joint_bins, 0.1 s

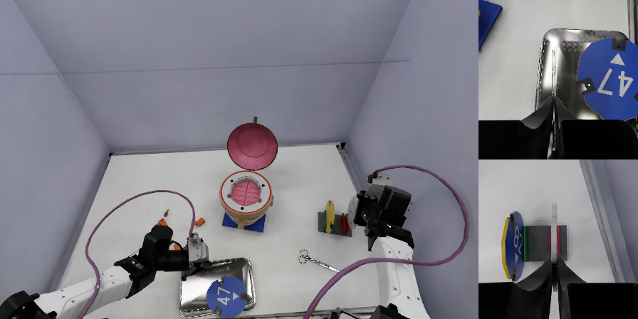R joints -28 69 48 -16 -11 -8, 320 -441 166, 77 -19 -61, -24 -97 1, 5. L joints -34 75 26 12 42 27, 199 50 88, 11 -89 -44, -99 -13 1, 4. Camera -46 -53 878, 65 -1 -76, -4 -100 -2

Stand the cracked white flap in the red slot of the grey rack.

128 128 128 128 128 128 0 128 133 125 133 127 127 0
